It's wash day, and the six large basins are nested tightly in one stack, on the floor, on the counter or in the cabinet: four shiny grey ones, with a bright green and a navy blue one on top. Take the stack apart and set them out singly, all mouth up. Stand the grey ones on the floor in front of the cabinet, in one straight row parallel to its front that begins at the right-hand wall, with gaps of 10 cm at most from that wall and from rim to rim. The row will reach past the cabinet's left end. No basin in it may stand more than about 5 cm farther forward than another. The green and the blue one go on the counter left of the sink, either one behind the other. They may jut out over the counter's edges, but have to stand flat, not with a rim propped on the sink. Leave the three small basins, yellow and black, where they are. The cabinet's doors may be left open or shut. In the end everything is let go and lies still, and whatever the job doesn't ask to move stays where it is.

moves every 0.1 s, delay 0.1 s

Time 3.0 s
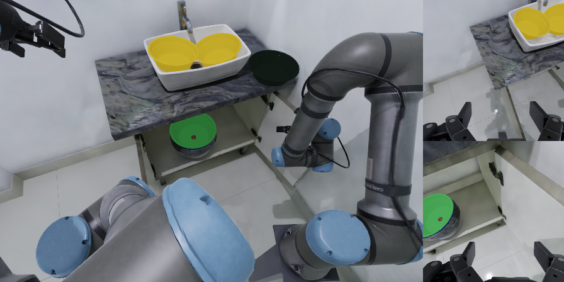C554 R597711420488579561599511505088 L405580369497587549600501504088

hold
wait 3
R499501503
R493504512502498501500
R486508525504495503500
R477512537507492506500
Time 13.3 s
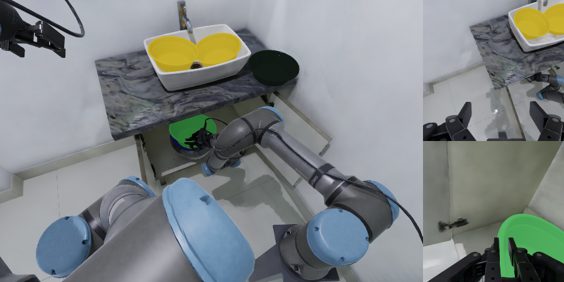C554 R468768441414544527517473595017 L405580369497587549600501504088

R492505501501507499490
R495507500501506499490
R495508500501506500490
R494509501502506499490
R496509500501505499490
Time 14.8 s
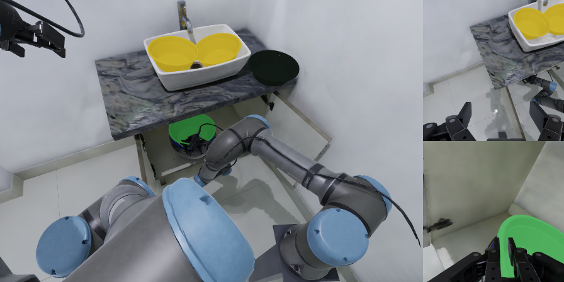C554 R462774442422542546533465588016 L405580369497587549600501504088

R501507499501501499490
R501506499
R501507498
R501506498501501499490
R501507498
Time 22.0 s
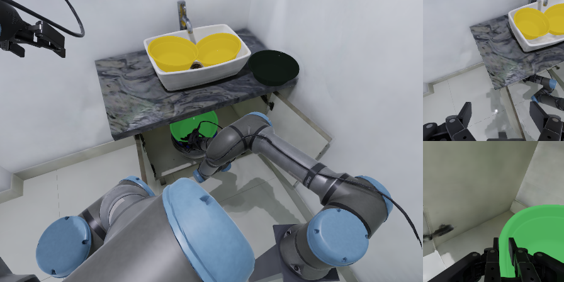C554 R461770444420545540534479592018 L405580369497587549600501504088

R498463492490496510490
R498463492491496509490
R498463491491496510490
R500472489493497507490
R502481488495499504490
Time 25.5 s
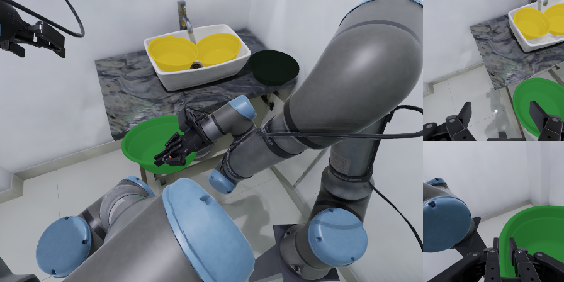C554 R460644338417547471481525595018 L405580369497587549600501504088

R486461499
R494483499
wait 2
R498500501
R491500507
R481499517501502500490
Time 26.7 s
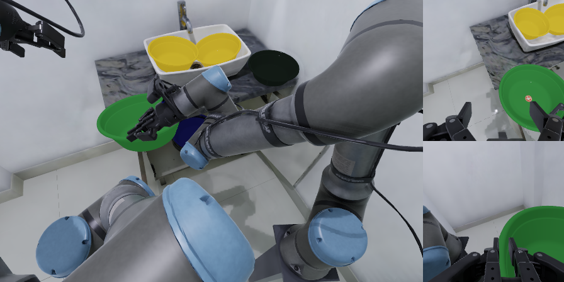C554 R438634354416549478486520597018 L405580369497587549600501504088

R440501560504507500490
R438502564504508499490
R439504566504508499490
R439506569504508499490
R440508570504509500490
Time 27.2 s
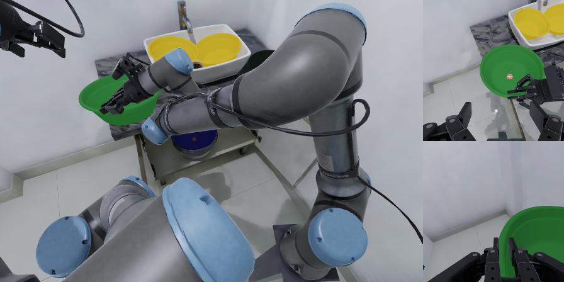C554 R409635383414550491498514599018 L405580369497587549600501504088

R442509569504509500490
R446511568504509500490
R451513567504509499490
R455514565504509499490
R460515561504509500490
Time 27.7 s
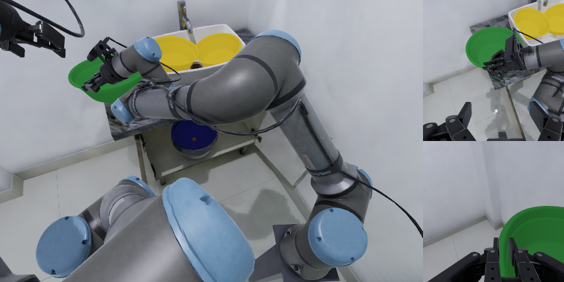C554 R384640414414551507512507599018 L405580369497587549600501504088

R466516557504509500490
R472516552504509500490
R476515548503508500490
R481515543503507500490
R486514537502507500490
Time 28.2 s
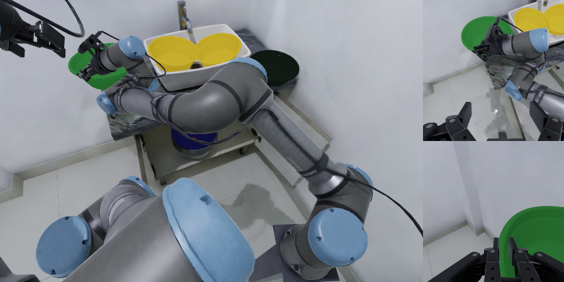C554 R371646438416549521525501597018 L405580369497587549600501504088

R490513531502506500490
R492511526502505501490
R495509521502504500490
R497507515501504500490
R499504509
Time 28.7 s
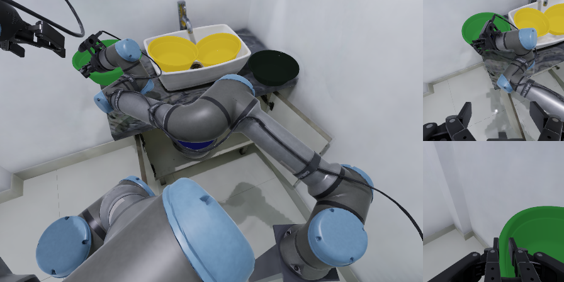C554 R367651449418548529533498595018 L405580369497587549600501504088

R500502504
hold
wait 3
R500505501501500500490
R500510500502500499490
R500514500503500499490
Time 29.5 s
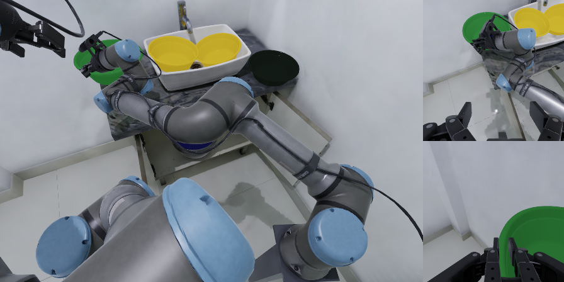C554 R367653450418548531534497594018 L405580369497587549600501504088

R499514499503500499490
R499511499503500499490
R499510499503500499490
R499509499503500499490
R499508499503500499490
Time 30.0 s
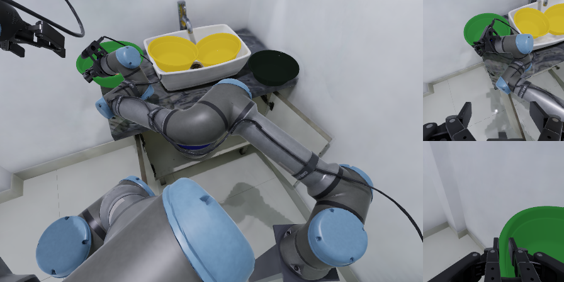C554 R367657450419548533534492594018 L405580369497587549600501504088

R500507499
R500504499
R499501499500500500531
R499501499500500500531
R499500499500500500531
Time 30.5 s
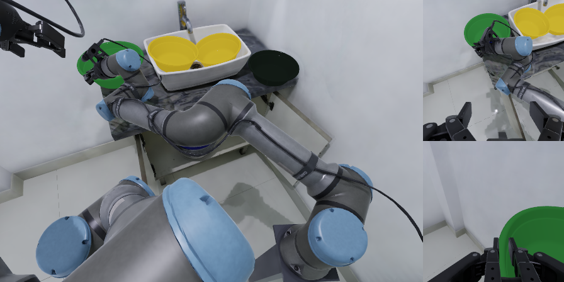C554 R367659450419548534534491594028 L405580369497587549600501504088

R499500499500500500521
R504488497500500500508
R510476495
R522459486500497501500
R530452479500494501500
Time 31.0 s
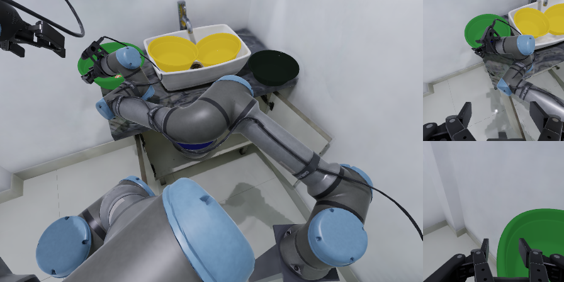C554 R371653448419549533533491594049 L405580369497587549600501504088

R537452471499491501500
R538455468498490500500
R540458466498489501500
R540458466498489501500
R540458466498488501500
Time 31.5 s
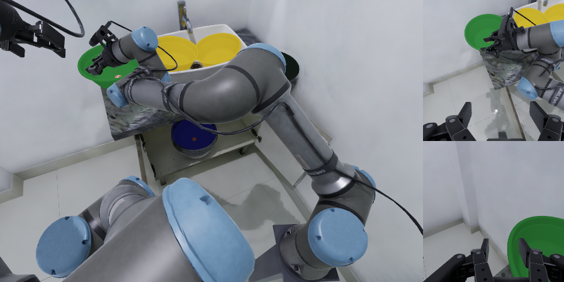C554 R388634434415549518518494598049 L405580369497587549600501504088

R540458466498488500500
R540459466498488500500
R540460466498489500500
R525473479499493501500
R510487491
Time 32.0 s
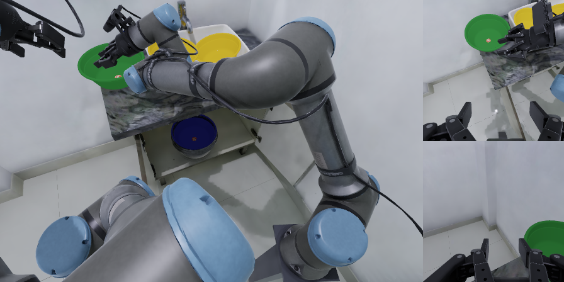C554 R406617419413549501500498600049 L405580369497587549600501504088

hold
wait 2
R501503500
R505512501
R511525502
R519538503501501501500
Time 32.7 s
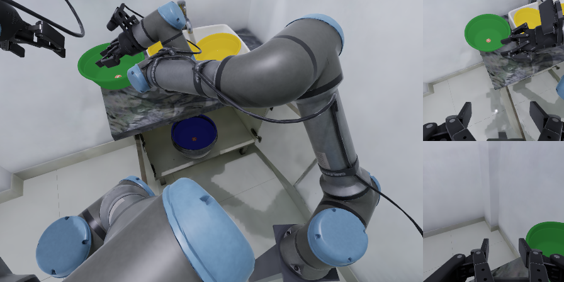C554 R408620419412548502500497600049 L405580369497587549600501504088

R526549502
R533557499501501502500
R540562496501501502500
R547565491501502503500
R553566486502502503500
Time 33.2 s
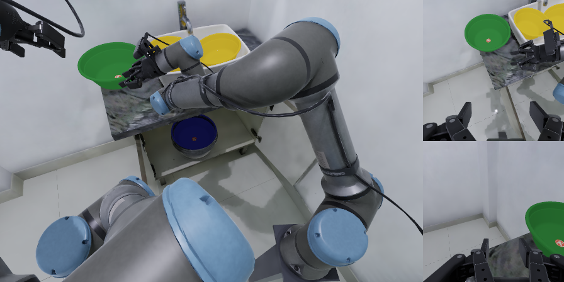C554 R423645418411545504503496600049 L405580369497587549600501504088

R558564480502502503500
R562559475502501503500
R565554470502501503500
R565547466502501503500
R564539463502502502500
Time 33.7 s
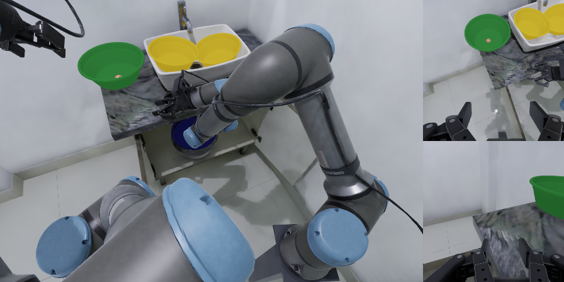C554 R452672407409540508505492600049 L405580369497587549600501504088

R561531462502502502500
R556523461
R550517463502501502500
R543511467
R535507472501501502500
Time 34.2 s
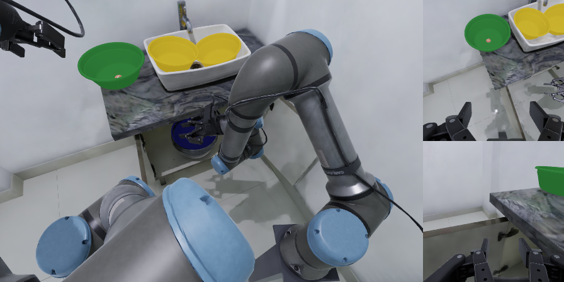C554 R477682390408537512508490599049 L405580369497587549600501504088

R526503479
R516502487
R507501495
R501501498
hold
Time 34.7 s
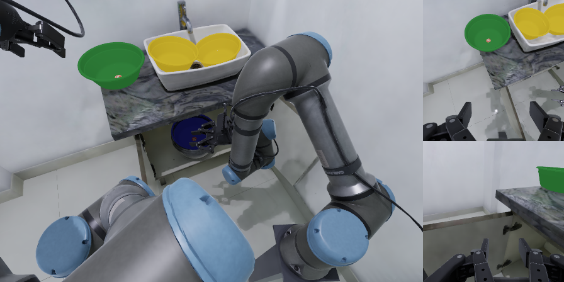C554 R484683384408536512509490599049 L405580369497587549600501504088

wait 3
R500502503
R500509513500501501500
R500519527500503502500
R502530540499505503500
R505538550499506504500
R510547558498506505500
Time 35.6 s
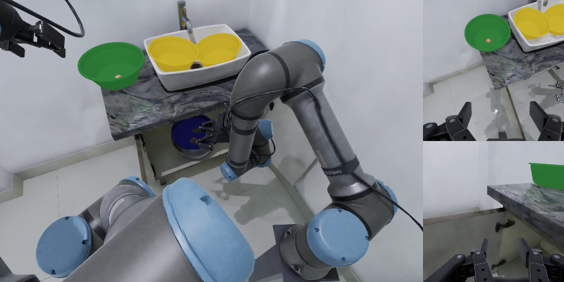C554 R484693397407533516514491599049 L405580369497587549600501504088

R516556563498507505500
R524564564498507505500
R533570561498508505500
R540573556499508506500
R546574549499508506500
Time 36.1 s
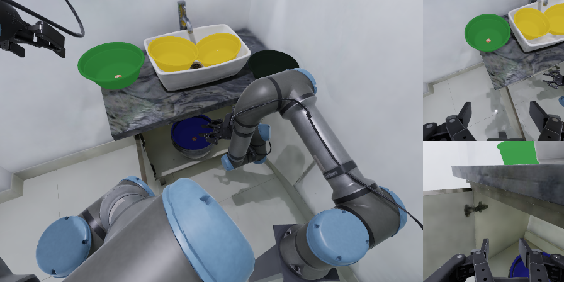C554 R496722426407526527526495596049 L405580369497587549600501504088

R550573540499507506500
R553571531499507505500
R552567522499507505500
R549560514499506504500
R544551507499505503500
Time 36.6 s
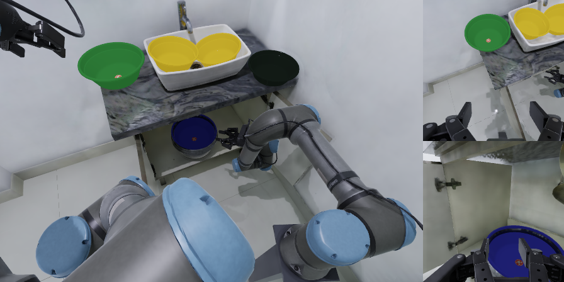C554 R519753440409518537537499593049 L405580369497587549600501504088

R537541502500504503500
R528530500500504502500
R517518499
R508508499
R502502500
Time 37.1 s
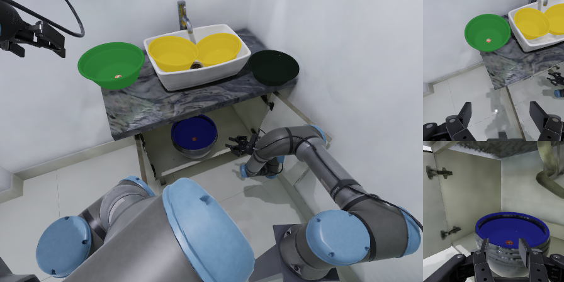C554 R530766440410516541542500591049 L405580369497587549600501504088

hold
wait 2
R493501504
R472506513498501498500
R442512522496502494500
R414518526494503490500
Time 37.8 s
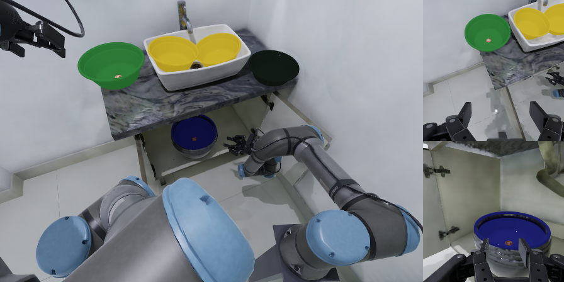C554 R521769443411520542543501590049 L405580369497587549600501504088

R396519524495504488500
R386521516496504487500
R387520505498504486500
R397516496499503487500
R418511491500503489500
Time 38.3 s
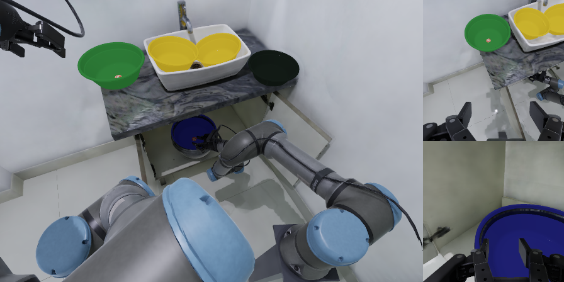C554 R472779448421541545548496588049 L405580369497587549600501504088

R447506493501502493500
R476501497501501497500
R493498501
hold
hold
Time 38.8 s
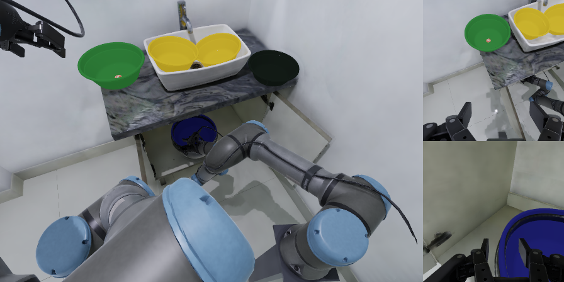C554 R459780446424545547549493587049 L405580369497587549600501504088

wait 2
R500502501500500500487
R501505501500500500487
R501509500500500500487
R502510499
R501510499
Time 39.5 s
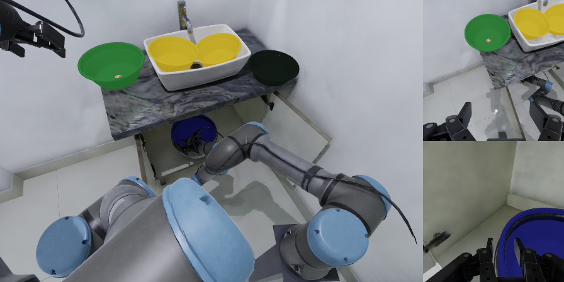C554 R459782447424545547549493587036 L405580369497587549600501504088

R501510500
R501507500500500500465
R501504499500500500465
R501502499500500500466
R501502499500500500481
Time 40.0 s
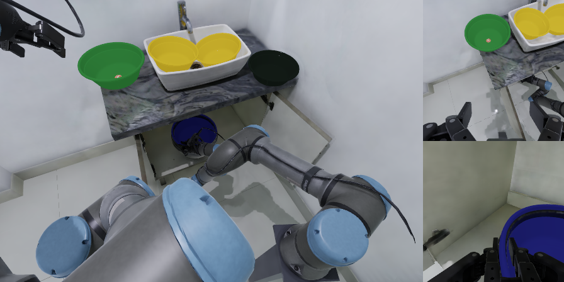C554 R459784447424544547549493587019 L405580369497587549600501504088

R501502499500500500482
R501501499500500500482
hold
R501501499
R501502499
R501502499
R501497500499500500490
R501493500
R501486501498500499490
R501480503498500500490
R501476504497500500490
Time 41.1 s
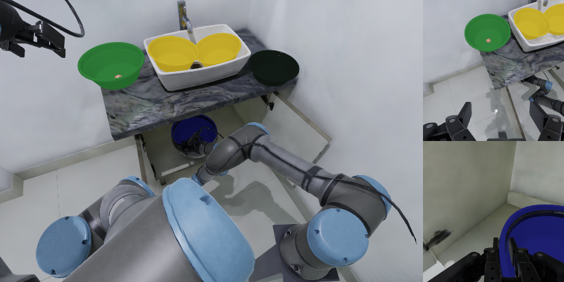C554 R460781447424546546549494587019 L405580369497587549600501504088

R501475504497500500490
R500483503
R499491502
hold
hold
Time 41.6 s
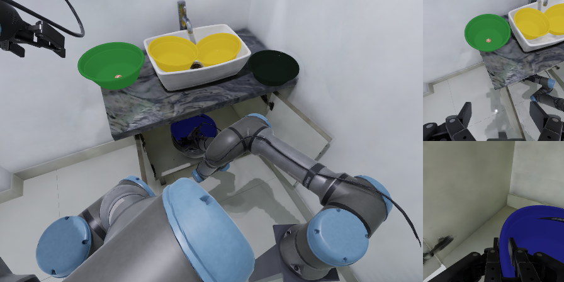C554 R460775447424547545549497587018 L405580369497587549600501504088

hold
R500492500500501500490
R500484499500503500490
R500478499500504500490
R500478499501504500490
R500486499
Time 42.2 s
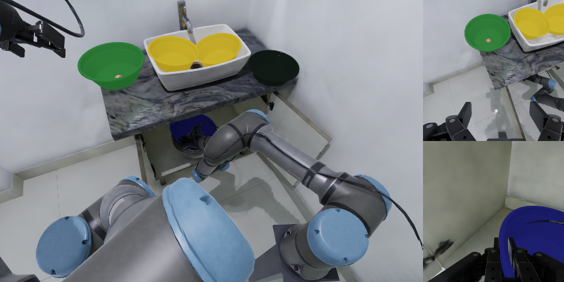C554 R460769447426548548553497585017 L405580369497587549600501504088

R500494499
hold
hold
R504487497500500503490
R508474493501501505490
R511463491501502506490
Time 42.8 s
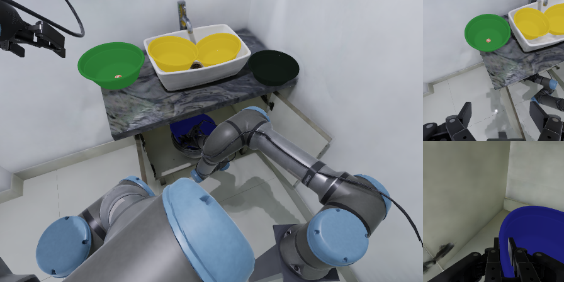C554 R461763446425545549554498584017 L405580369497587549600501504088

R511462492502502506490
R507472490500500503490
R504482488499498501490
R502484479498496499490
R502480473498495499490
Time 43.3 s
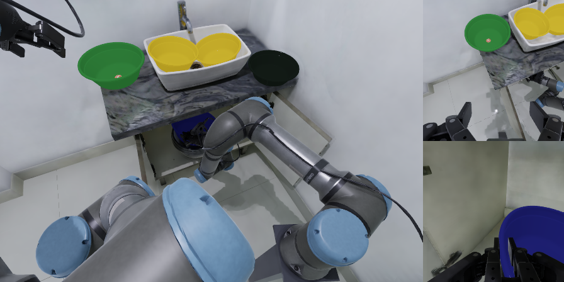C554 R465752440423542548553500585017 L405580369497587549600501504088

R503470461496493498490
R504465454495491498490
R504461447494490497490
R504461447494490497490
R504461447495491497490
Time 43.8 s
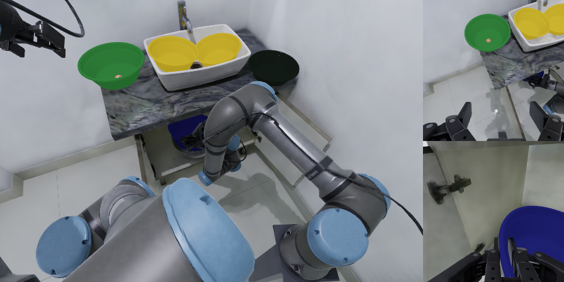C554 R467737419420549534542506591017 L405580369497587549600501504088

R505461448495491498490
R504461448497491499490
R504461448498491500490
R503461447498491501490
R503461448498492501490
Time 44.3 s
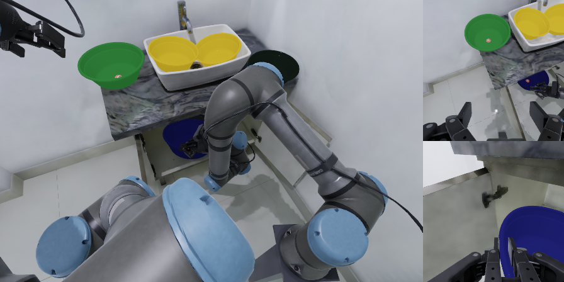C554 R469719395417552520529510595017 L405580369497587549600501504088

R503460448498492500490
R504461448499492500490
R504460447498491500490
R504461447498491501490
R503460447498491501490
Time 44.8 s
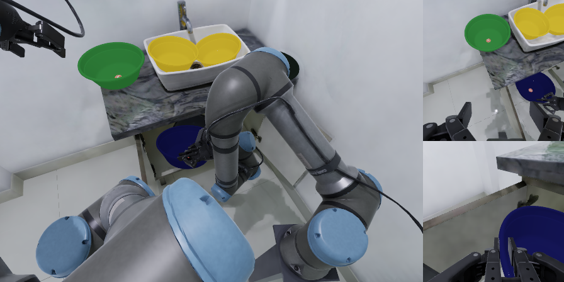C554 R471701371415552507516514598017 L405580369497587549600501504088

R504461448499492500490
R504460448498492500490
R504460449498492500490
R501455455499492501490
R499449462500492500490
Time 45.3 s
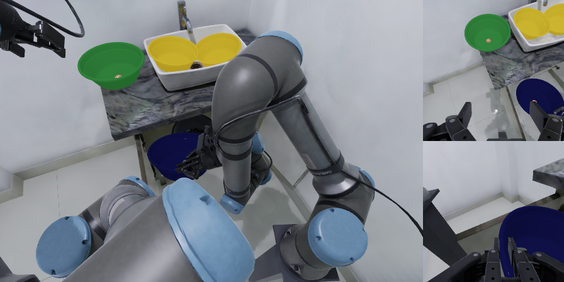C554 R473683347414551494503516599017 L405580369497587549600501504088

R496442477501493500490
R494438487502493499490
R493436496502494500490
R492435497502494500490
R491435499503495500490
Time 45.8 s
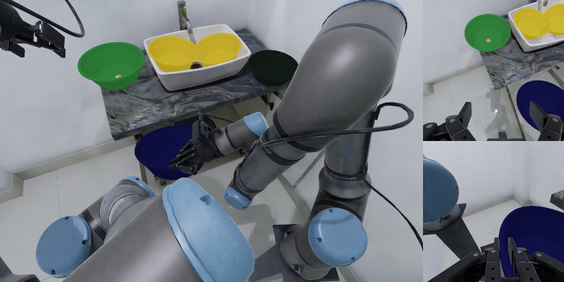C554 R471655341416552486493514599017 L405580369497587549600501504088

R491435499503495500490
R495459499502497500490
R498483499
hold
hold
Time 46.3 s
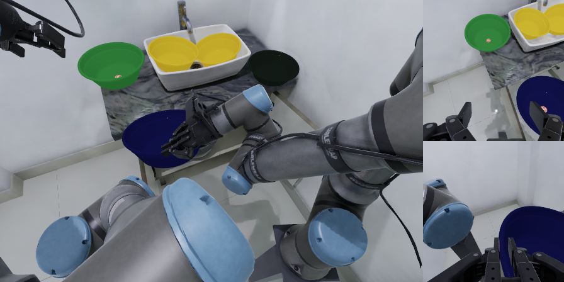C554 R469638340416552484489512599017 L405580369497587549600501504088

hold
R494501505501499500490
R477500518503498501490
R455501536506495502490
R438505551509493503490
R430511560510492503490
R430517563510492504490
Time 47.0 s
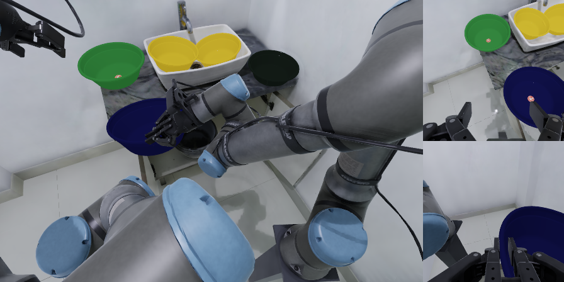C554 R448640357416551483481501598017 L405580369497587549600501504088

R438521560510493503490
R452521550508494503490
R470515532505496502490
R487508515502498501490
R498502503
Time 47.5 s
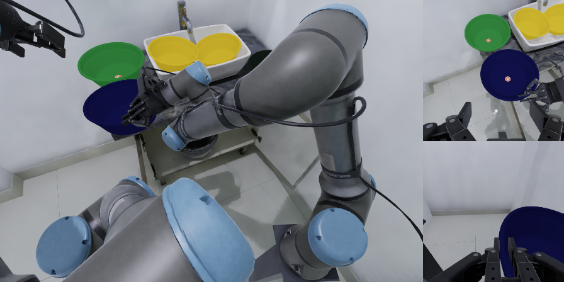C554 R428647376415550481473490596017 L405580369497587549600501504088

hold
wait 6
R500505501502500501490
R500511501504500501490
R499515501505500502490
R499516500505500502490
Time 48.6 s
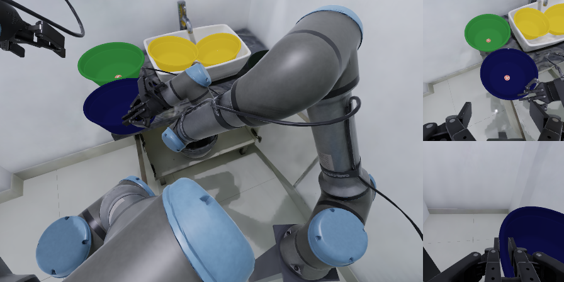C554 R428650377415549483473485595017 L405580369497587549600501504088

R499515500504500502490
R500514499504500501490
R499512499503500501490
R499510499503500501490
R499510500503500501490
